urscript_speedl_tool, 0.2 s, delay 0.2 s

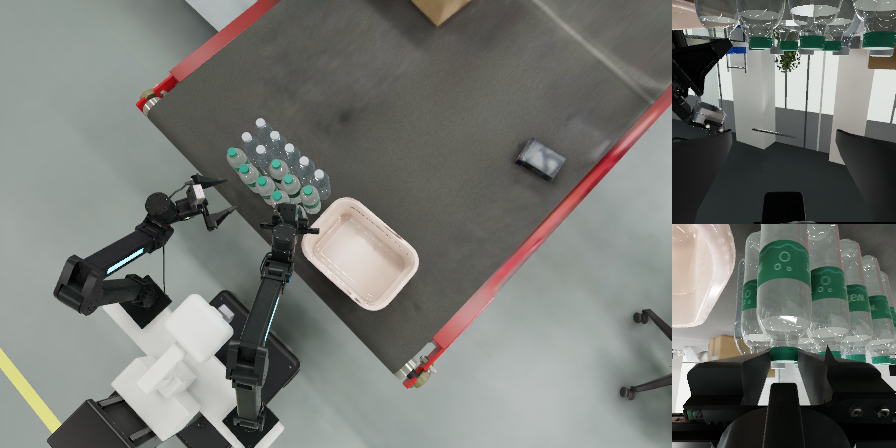R -125 1287 341, 10 52 85, -99 1 11, 28. L -305 1219 370, 93 6 35, -35 1 93, 83. Camera 1488, 0 97 23, 100 0 0

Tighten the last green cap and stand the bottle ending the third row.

speedl(in_tool([0.002, -0.001, 0.004, 0.00, 0.01, -0.01]), a=5) # right
rq_move(255) # right
speedl(in_tool([0.000, 0.000, 0.000, 0.00, 0.00, 0.00]), a=5) # left
rq_move(0) # left
